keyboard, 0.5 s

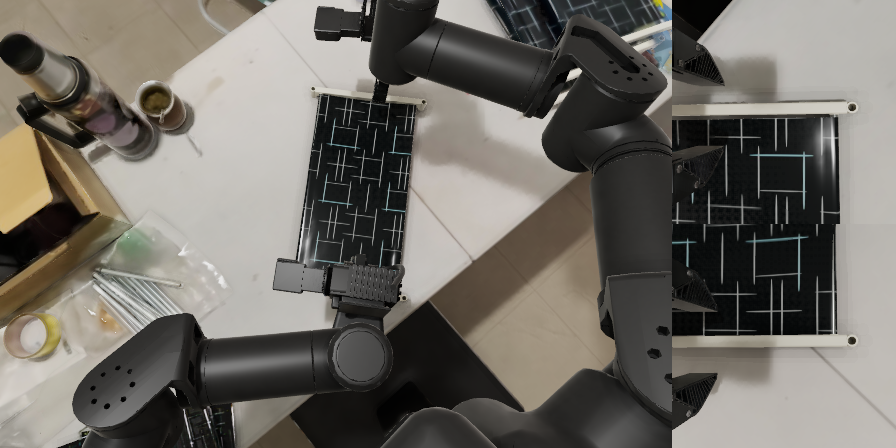R 90 787 426, 0 100 0, 13 0 99, 57. L 32 787 13, 0 100 1, 14 -1 99, 57. Camera 872, 0 99 17, 100 0 0

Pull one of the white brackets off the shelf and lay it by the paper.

R> x4 L> d1 f2 s1 k1 x4
